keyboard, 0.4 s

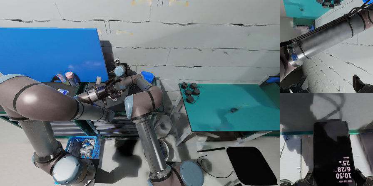R -151 777 953, -1 55 84, -100 0 -2, 78. L -90 549 510, 90 -11 42, -42 0 91, 87. Camera 904, 2 78 62, 100 -2 0

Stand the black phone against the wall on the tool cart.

R> f5 x41
